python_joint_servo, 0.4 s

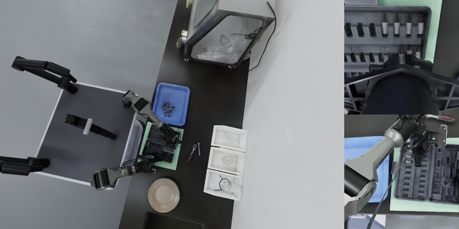R joints 29 103 -55 29 40 94, 267 -75 30, 3 35 -94, 100 5 5, 0. L joints -32 126 -102 -5 68 64, 377 46 47, 1 -8 -100, 100 -7 2, 11. Camera 400 -88 1337, -4 25 -97, 98 20 1
right.servo_j([0.500, 1.789, -0.959, 0.503, 0.690, 1.648])
right.gripper.move(0.000)
left.servo_j([-0.554, 2.197, -1.776, -0.082, 1.186, 1.116])
left.gripper.move(0.011)

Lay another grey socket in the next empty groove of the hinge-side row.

right.servo_j([0.503, 1.818, -0.953, 0.505, 0.680, 1.654])
left.servo_j([-0.553, 2.229, -1.775, -0.081, 1.183, 1.118])
left.gripper.move(0.026)
